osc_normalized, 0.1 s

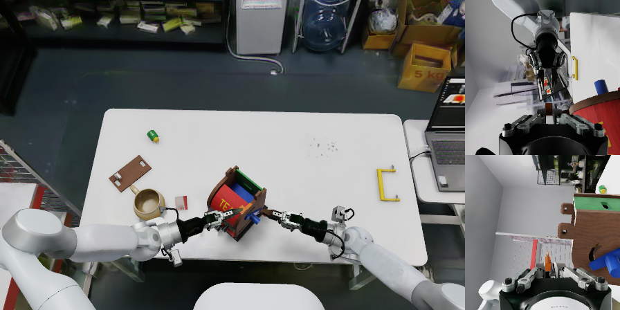R 444 -74 208, 26 95 14, 11 11 -99, 17. L 443 -2 217, 39 -92 -6, 12 12 -99, 10. Camera 48 -13 1338, 46 3 -89, 3 -100 -2

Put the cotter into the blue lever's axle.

[-0.004, 0.000, 0.000, 0.000, 0.000, 0.000, 0.60, 0.000, 0.000, 0.000, 0.000, 0.000, 0.000, 1.00]
